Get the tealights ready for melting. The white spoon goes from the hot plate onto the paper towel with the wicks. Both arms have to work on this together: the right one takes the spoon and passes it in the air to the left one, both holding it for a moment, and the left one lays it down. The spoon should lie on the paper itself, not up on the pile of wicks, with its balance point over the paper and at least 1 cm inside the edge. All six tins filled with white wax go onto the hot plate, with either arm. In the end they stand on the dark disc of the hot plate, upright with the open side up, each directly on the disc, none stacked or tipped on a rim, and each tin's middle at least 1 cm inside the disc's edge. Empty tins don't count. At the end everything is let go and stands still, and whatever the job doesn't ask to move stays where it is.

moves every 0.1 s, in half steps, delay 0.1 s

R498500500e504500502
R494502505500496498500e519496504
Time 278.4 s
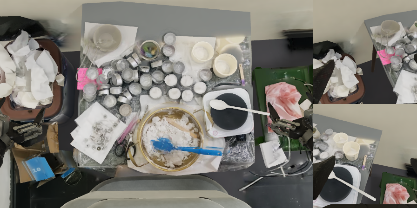C581 R582738292476557579596502528101e574701148 L420742291520562576597497477101e426694144

R487504509498490496500e541494508
R481508512498484496500e562490513
R475512513496480496500e577484520
R471518513493476493500e589476527
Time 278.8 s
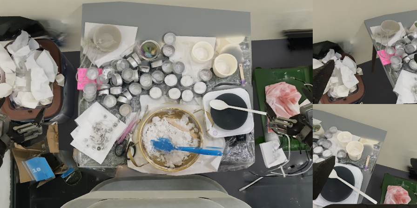C581 R579739294469559575593501538101e585698150 L420742291520562576597497477101e426694144

R465522514493474491500e603470537
R463528510491472491500e608462547
R460534506489468489500e615454558
R462538502487466487500e616446572
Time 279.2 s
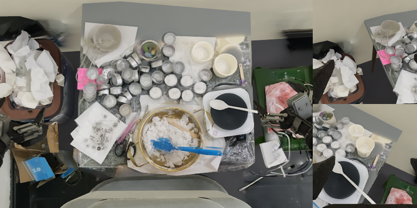C581 R571744297460566563583498556101e606690160 L420742291520562576597497477101e426694144

R465544496484466486500e612436584
R473548489484466484500e605428595
R478552482482464482500e596420604
R487556477482466478500e583416616
